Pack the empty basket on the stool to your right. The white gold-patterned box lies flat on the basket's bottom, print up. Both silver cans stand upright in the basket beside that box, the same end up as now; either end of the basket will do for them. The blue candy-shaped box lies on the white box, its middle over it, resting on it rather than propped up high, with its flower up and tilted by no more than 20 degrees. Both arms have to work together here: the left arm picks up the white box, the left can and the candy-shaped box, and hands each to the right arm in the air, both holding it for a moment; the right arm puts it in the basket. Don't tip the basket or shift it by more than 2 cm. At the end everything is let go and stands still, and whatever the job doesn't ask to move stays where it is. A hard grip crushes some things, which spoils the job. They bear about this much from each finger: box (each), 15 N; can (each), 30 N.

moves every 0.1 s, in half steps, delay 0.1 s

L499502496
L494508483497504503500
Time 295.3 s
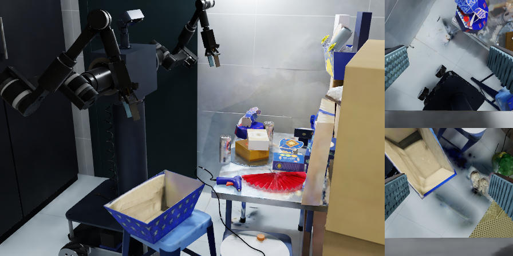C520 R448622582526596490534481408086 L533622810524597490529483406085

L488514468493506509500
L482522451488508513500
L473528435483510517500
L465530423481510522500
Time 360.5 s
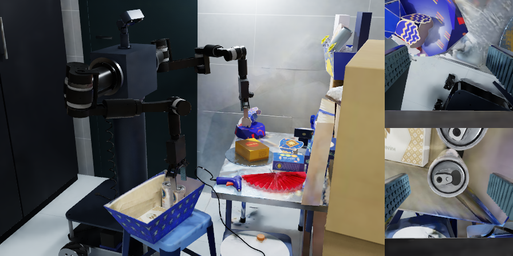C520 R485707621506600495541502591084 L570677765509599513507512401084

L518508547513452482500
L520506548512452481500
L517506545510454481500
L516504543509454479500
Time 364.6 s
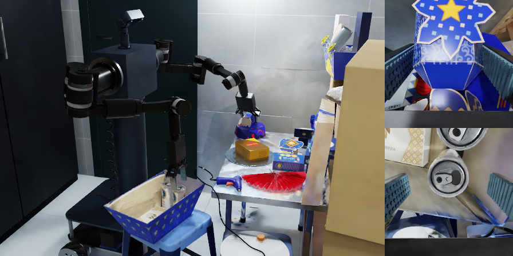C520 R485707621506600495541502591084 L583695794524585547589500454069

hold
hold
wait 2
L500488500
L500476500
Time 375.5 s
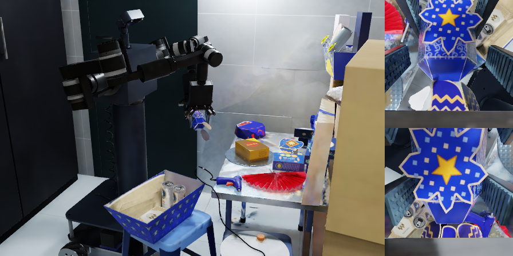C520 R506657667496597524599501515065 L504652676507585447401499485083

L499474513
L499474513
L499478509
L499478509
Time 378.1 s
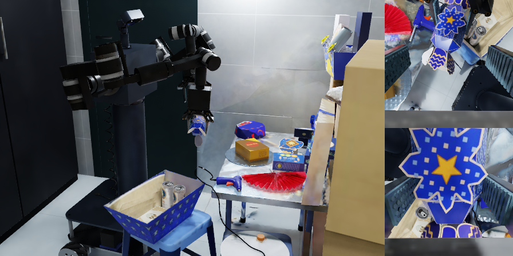C520 R504662659496598521598507483065 L502635684507585447401499485083

R489520466495536508500
R488522464495540508500
R487522464495542508500
R484524463495544508500
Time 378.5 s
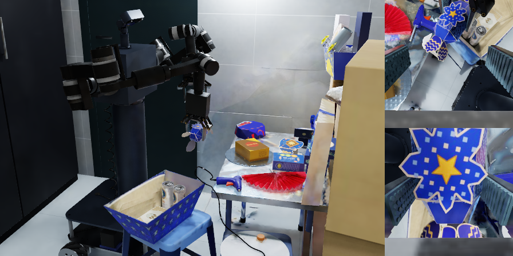C520 R502666652496598518588512455065 L502635684507585447401499485083

R483526461494544507500
R483526460492546507500
R482526458493548509500
R480526458493548509500
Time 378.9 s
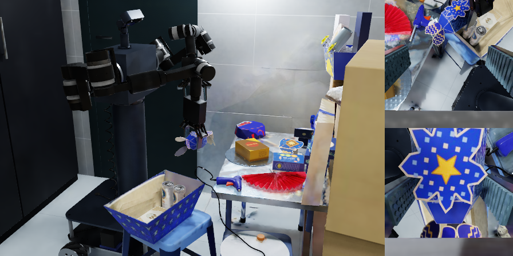C520 R498671644496599515566514426065 L502635684507585447401499485083

R478526459492550507500
R476528458492552507500
R474528459492552507500
R474528459492552507500
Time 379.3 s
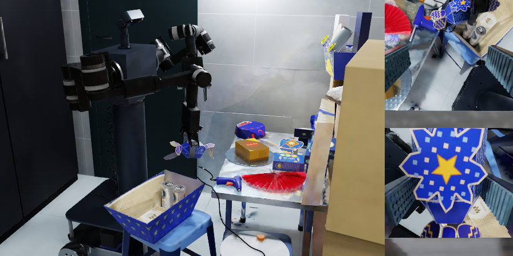C520 R494677636494599511531512406065 L502635684507585447401499485083

R474526459492554507500
R470526460491554505500
R470526460491552505500
R470526460491552505500
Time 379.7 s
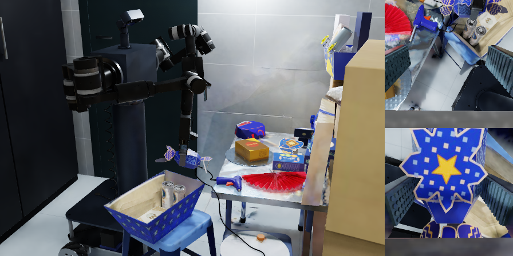C520 R488682628493600507489506401065 L502635684507585447401499485083

R469526463489554504500
R468524465491552504500
R468522465491552504500
R468522465491550504500
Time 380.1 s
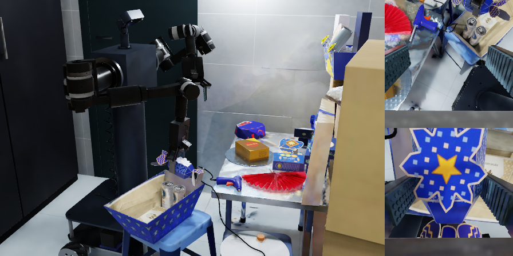C520 R481687620492600503450498413065 L502635684507585447401499485083

R466522468491548504500
R467520470490548502500
R470518471490546502500
R470518471490544502500
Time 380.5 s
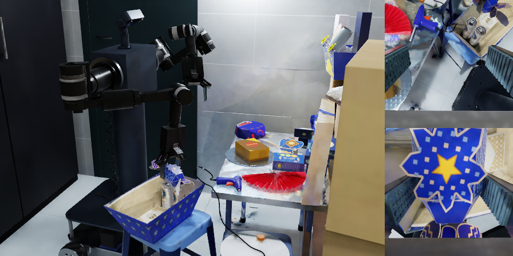C520 R475692614490600499422492439065 L502635684507585447401499485083

R469516473492544501500
R469516475492542501500
R470514477491540499500
R473514478491536499500
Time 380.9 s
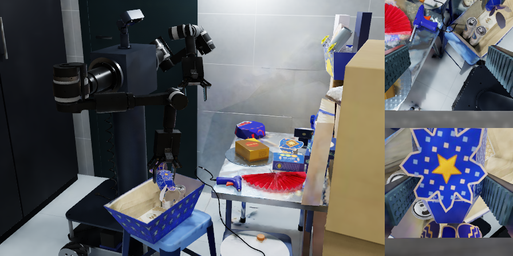C520 R468695608489599496406488469065 L502635684507585447401499485083

R475512479492534501500
R475510484492532501500
R477510485493528498500
R480508486493526498500
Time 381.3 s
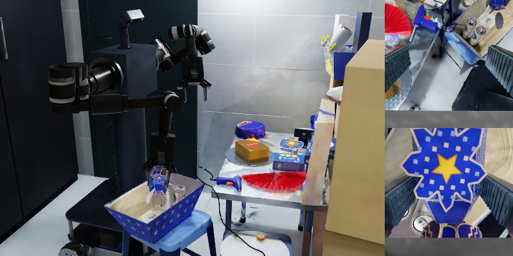C520 R463697604487599492401487495065 L502635684507585447401499485083

R482506487496522500500
R483506489496518500500
R486506490496516500500
R489504493497514499500
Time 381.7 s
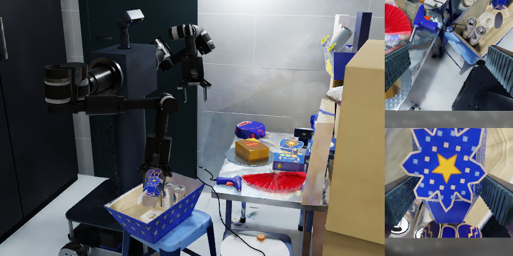C520 R460699602487599491401488511065 L502635684507585447401499485083

R494502496497510499500
R497502497
hold
hold
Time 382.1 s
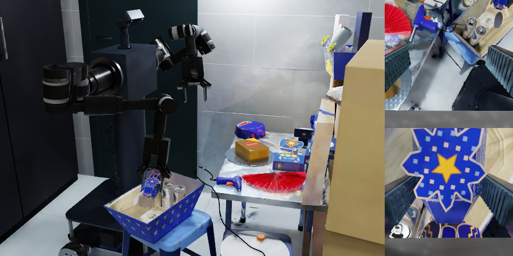C520 R458699601486599490402488517065 L502635684507585447401499485083

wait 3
R504528499497500497500
R510588505489500489500
R513624518487498482500
R508598527492494484500
R499544515497496493500
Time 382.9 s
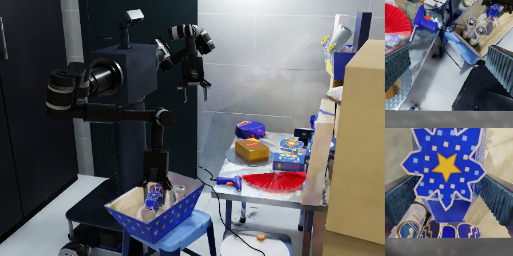C520 R461717603496598483402499518065 L502635684507585447401499485083

R498510505
R500500500
hold
hold
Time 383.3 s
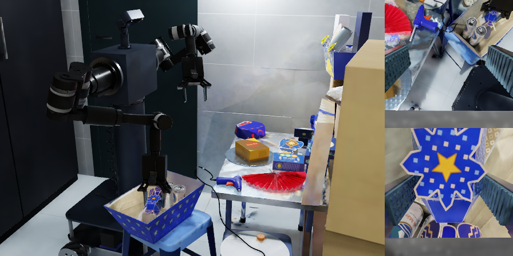C520 R461720604498598482401501516065 L502635684507585447401499485083

R500510500
R501520502501502502500
R501522502
R501512502
R500506500
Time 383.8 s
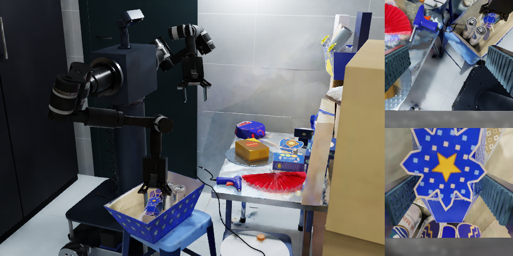C520 R461723605497598482401500517065 L502635684507585447401499485083

R500506500
R500508500
R500508500
R500504500502500499520
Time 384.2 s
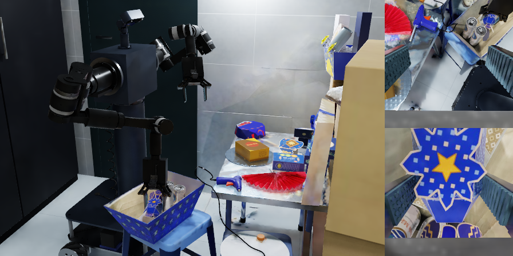C520 R461725605497598482401500517065 L502635684507585447401499485083

R500500500502500499520
R499500498500500500515
hold
hold
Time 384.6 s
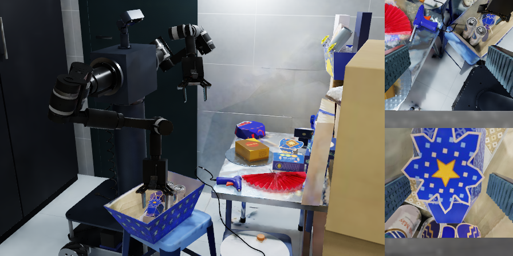C520 R461725605498598483401501517084 L502635684507585447401499485083

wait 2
R502488499
R500476500
R500476500
R500476500
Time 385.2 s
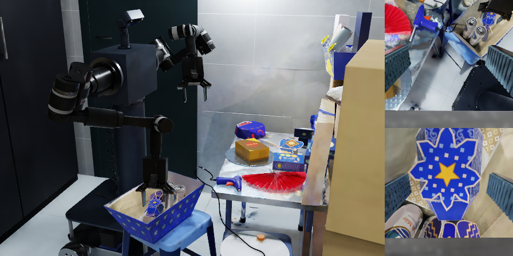C520 R461722604497598483402500517084 L502635684507585447401499485083

R500472500
R502476499
R502488499
hold
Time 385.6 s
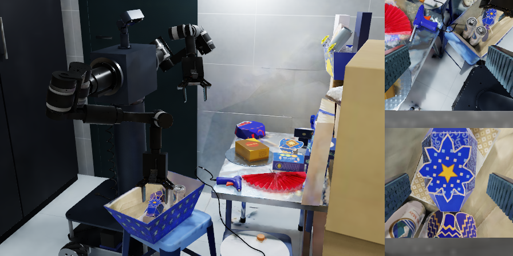C520 R461718604497598483402501518084 L502635684507585447401499485083

hold
hold
R502482499
R509440496
R514392492500502500500
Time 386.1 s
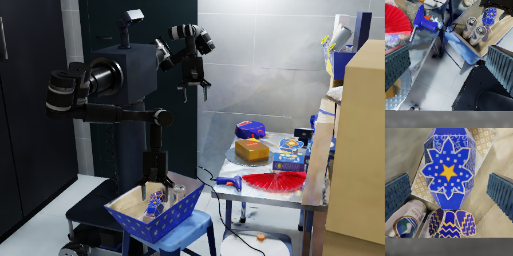C520 R461714604497598483402500517084 L502635684507585447401499485083

R511360496
R501354502
R494376502
R493420503499498498500
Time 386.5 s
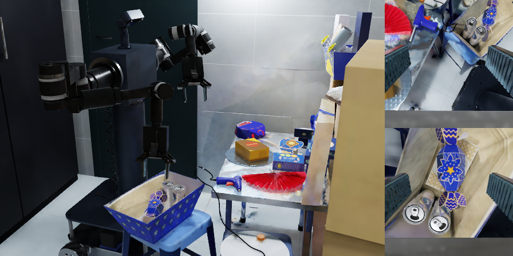C520 R462687604497599483402500518084 L502635684507585447401499485083

R496468501
R502494499
hold
hold
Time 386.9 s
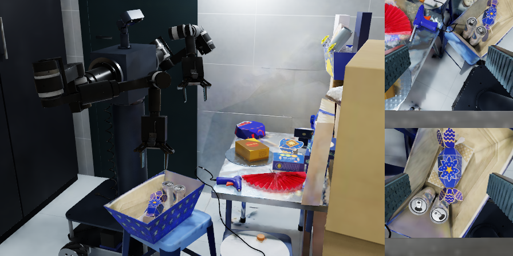C520 R461680605498599483402501517084 L502635684507585447401499485083

hold
hold
hold
hold
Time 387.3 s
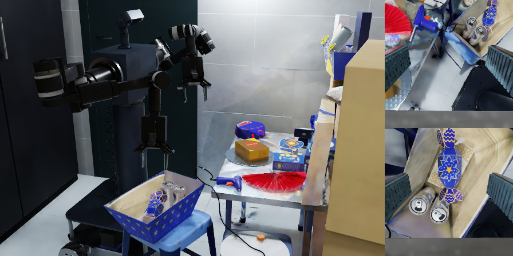C520 R461680605498599483402501517084 L502635684507585447401499485083

hold
hold
hold
hold
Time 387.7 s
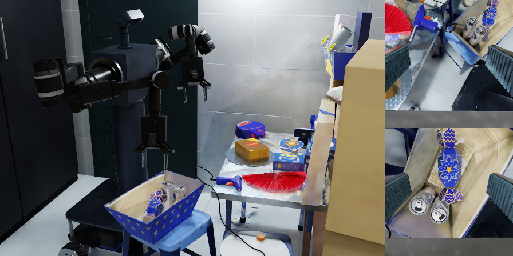C520 R461680605498599483402501517084 L502635684507585447401499485083

hold
hold
hold
hold
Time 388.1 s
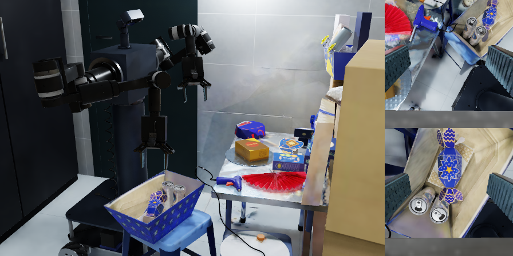C520 R461680605498599483402501517084 L502635684507585447401499485083

done
